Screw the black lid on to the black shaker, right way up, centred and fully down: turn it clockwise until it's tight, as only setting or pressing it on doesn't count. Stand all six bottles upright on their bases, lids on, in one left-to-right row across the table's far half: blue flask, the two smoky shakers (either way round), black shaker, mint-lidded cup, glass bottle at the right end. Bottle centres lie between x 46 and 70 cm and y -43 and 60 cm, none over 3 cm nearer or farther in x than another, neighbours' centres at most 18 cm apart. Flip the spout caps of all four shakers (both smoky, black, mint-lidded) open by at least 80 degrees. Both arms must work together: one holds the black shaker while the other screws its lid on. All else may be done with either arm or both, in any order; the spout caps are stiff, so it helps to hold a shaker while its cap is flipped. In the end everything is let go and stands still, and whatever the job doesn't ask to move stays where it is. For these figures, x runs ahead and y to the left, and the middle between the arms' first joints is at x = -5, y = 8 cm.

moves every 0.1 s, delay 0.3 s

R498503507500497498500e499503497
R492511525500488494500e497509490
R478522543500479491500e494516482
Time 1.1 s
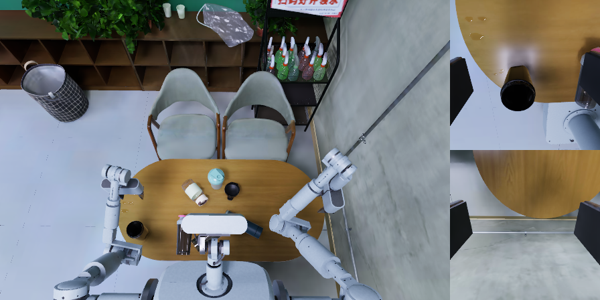C562 R598769333502600500500500600088e552761305 L388808348500600500600500501088e385787283

R459532551500473492500e492520476
R445538546500472494500e492520474
R445537533500477496500e494517476
R462526517500486498500e497511485
R486510505499495499500e499504494
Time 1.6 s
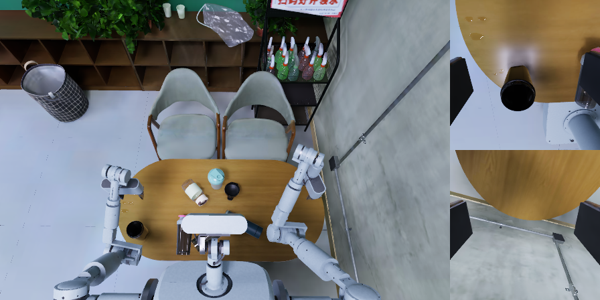C562 R581782355515599505463501593088e549767298 L388808348500600500600500501088e385787283

hold
R501499501
hold
R502500501
hold
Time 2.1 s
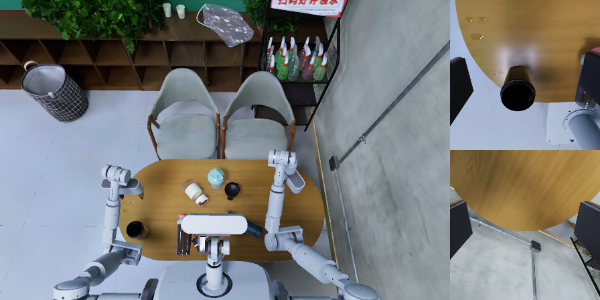C562 R571789359516599506452502587088e548772290 L388808348500600500600500501088e385787283

hold
R498503503501499498500e500503497
R492511511504496495500e500508489
R482521519507492491500e500515480
R469530522510489488500e501520472
R454536522512485489500e502523465
R437541518513482491500e502523461
R421543509514480493500e503521458
R411544495513478497500e504519457
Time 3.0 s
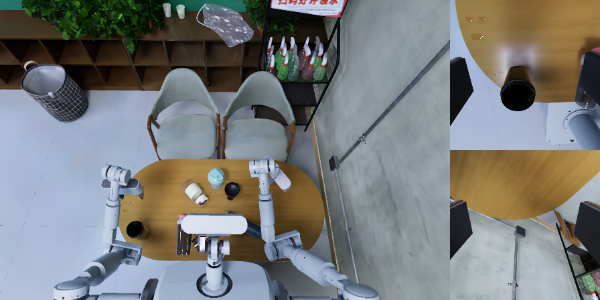C562 R558800370529592527437497578088e548778280 L388808348500600500600500501088e385787283

R409541483511478500500e505516459
R417535475509480502500e504512465
R434527474506485503500e503508473
R461516481502491502500e502504485
R486506492500497500500e501501495
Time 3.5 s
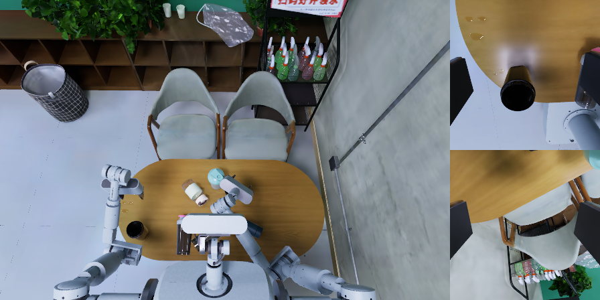C562 R511821368515580558413483546088e550787261 L388808348500600500600500501088e385787283

R498501498
hold
hold
hold
R497502504502498499500e505502502
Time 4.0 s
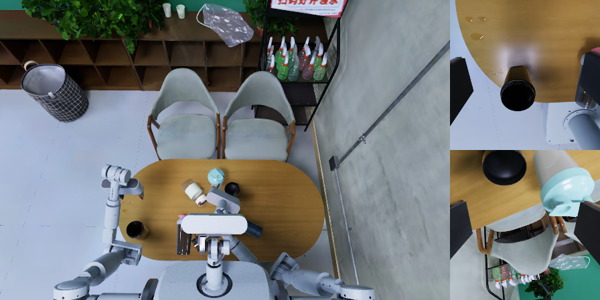C562 R501826363509579561410481539088e552789256 L388808348500600500600500501088e385787283

R488506513507493497500e512503508
R479514521513488494500e521504515
R475524523516484491500e528504521
R477534522516480489500e532502525
R484542518514479488500e533500527
R495545513510481488500e531499525
R503539510507484490500e525498520
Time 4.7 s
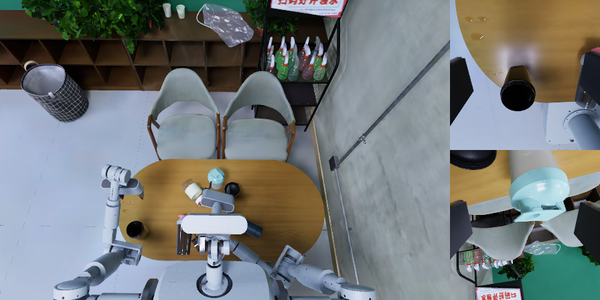C562 R489835373499562579402486510088e561790263 L388808348500600500600500501088e385787283

R506526506504491494500e517498512
R505510503501497498500e506499505
hold
hold
hold
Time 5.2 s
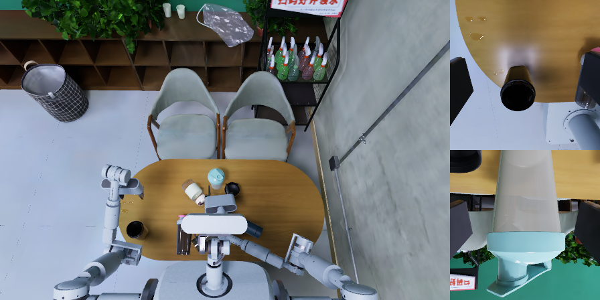C562 R489852378488553584401500486088e573790272 L388808348500600500600500501088e385787283

hold
R499503504
R498507509
R498508511
R498507512
R498507512
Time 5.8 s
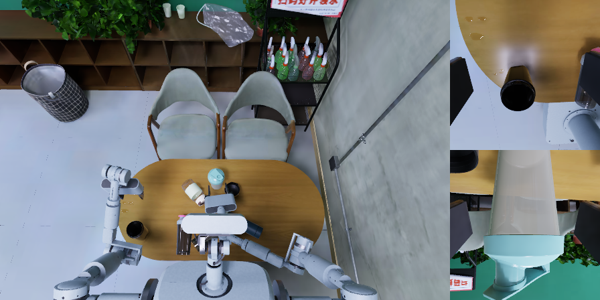C562 R488854379488553584401500486088e572789273 L388808348500600500600500501088e385787283

R498505508
R499505508
R498507511
R498507512
R498506511
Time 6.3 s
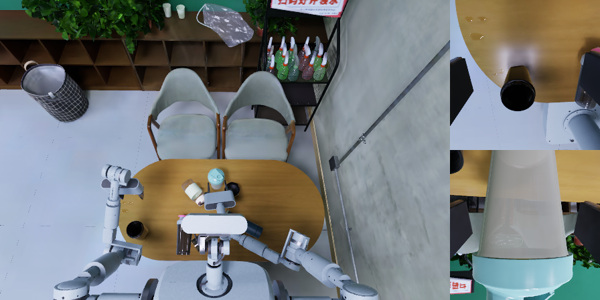C562 R487858385488553584401500486088e567787276 L388808348500600500600500501088e385787283

R499505510
R499505509
R499502505
R500501503
R500502503
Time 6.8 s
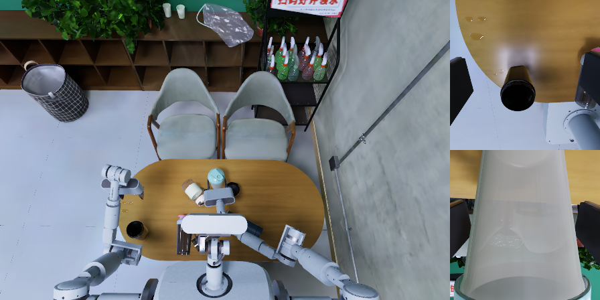C562 R487861390488553584401500486088e563784280 L388808348500600500600500501088e385787283

R500501502500501500460
R499500501500501500460
R499500500500500500460
R500499500500500500460
R501500500500500500460
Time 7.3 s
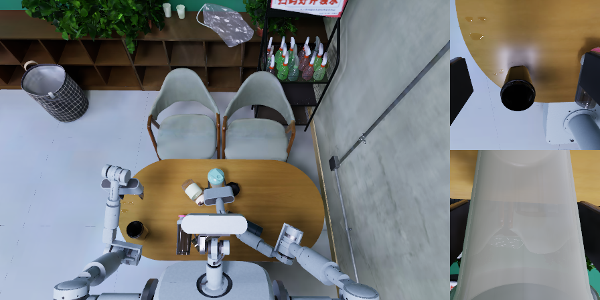C562 R486862391488553584401500486081e561783281 L388808348500600500600500501088e385787283

R500494500
R500488500
R500486500
R500487500
R500487500
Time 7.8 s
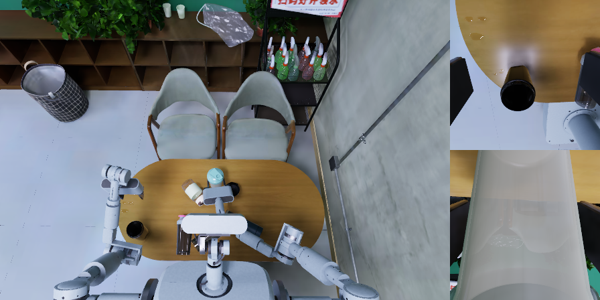C562 R485858392488553584401499486081e561783281 L388808348500600500600500501088e385787283

R500487500
R500493500
hold
hold
hold
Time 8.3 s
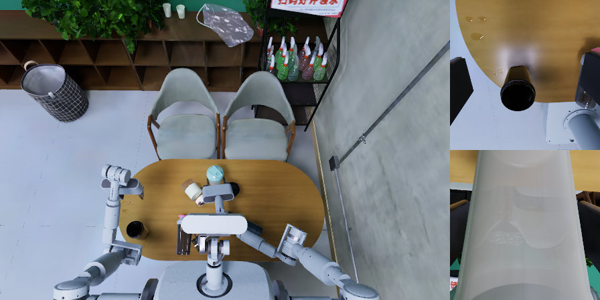C562 R485852392488553584401499486081e564784280 L388808348500600500600500501088e385787283

hold
R500497496e502502498
R499488487502501499490e507505495
R498478473503503499490e511507491
R498472459503504500490e515510487
R500470449502503501490e518511485
R503472442500503501490e519511484
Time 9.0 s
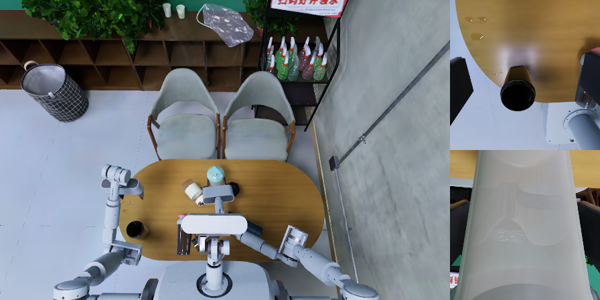C562 R486848388491552585401501489081e567785279 L388808348500600500600500501088e385787283

R506478443499503501490e517509485
R505483452498501501490e513507488
R505490471e509504493
R502497489e503501497
R500500498
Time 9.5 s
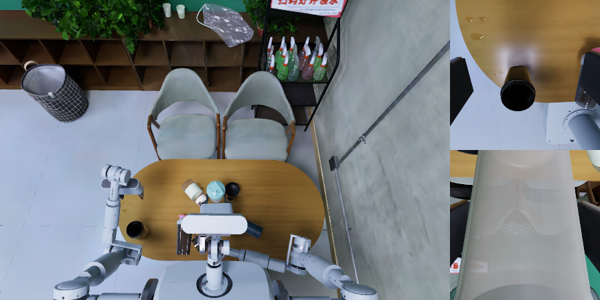C562 R488833358496551586400500495081e575791271 L388808348500600500600500501088e385787283

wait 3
L498501500e497500499
L492503500500499500500e490500497
L483505499501497500500e481500493
L474506499501495499500e471499489
L467507497501494499500e462497486
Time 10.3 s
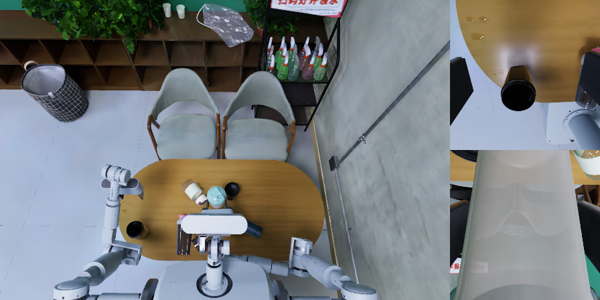C562 R489832355496551586400500495081e577792270 L387808349500600501600500501088e381787282

L461506496502493499500e454494482
L456503495502493499500e448490479
L452499494502492499500e444484478
L451493493502490499500e441478475
L452487492503490498500e439471473
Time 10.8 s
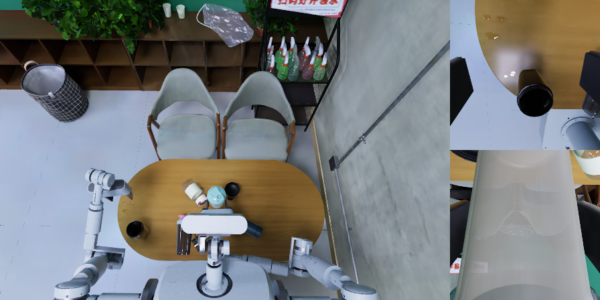C562 R489832355496551586400500495081e577792270 L370812348503600504599497512088e361783274

L454480493504491498500e440464471
L457473493503490498500e442457473
L463467493503490497500e445450474
L470461494504491497500e450443475
L478456496503492497500e455438478
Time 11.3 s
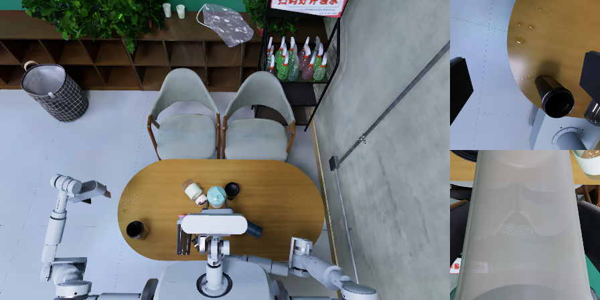C562 R489832355496551586400500495081e577792270 L346803345507599511595490531088e331767261

L487453497502492496500e462434483
L496451498502492496500e469432485
L504451500502494496500e476432489
L512453500501495496500e483433493
L518457500500495496500e489436497
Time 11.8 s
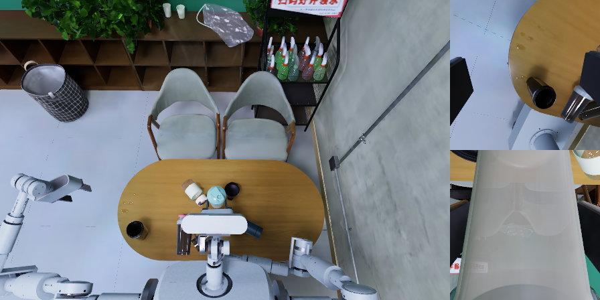C562 R489832355496551586400500495081e577792270 L338779344514597519586479546088e308735251

L522461501500495496500e494440499
L524466501499496496500e499445502
L525472500498497497500e502452504
L523477500499497498500e504460504
L521486498498499498500e504469505
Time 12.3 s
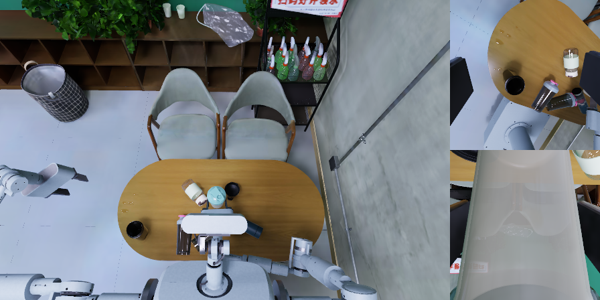C562 R489832355496551586400500495081e577792270 L349756345521595522579470553088e302703248

L516485500e504477503
L508493500499499499500e503488502
L503498500e501496501
hold
hold
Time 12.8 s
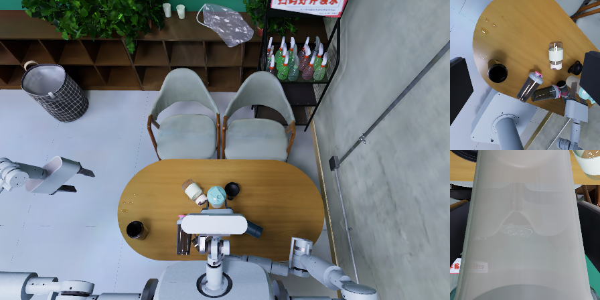C562 R489832355496551586400500495081e577792270 L359747344524595521576468556088e303687250

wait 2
L499499501500499501500e500499500
L495498503500498503500e502492502
L490497506499496505500e504483505
L487494509498494506500e508474509
L487492513498493508500e512467514
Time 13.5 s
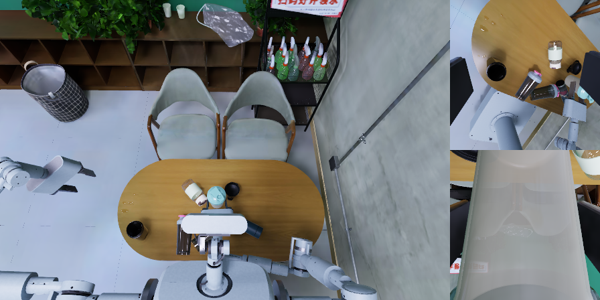C562 R489832355496551586400500495081e577792270 L359747345523595520576470558088e305683252

L488491517498492511500e516461520
L491489522498492512500e522458526
L497489526499492513500e528457532
L507490531500493513500e535458539
L519493534500495513500e542462546
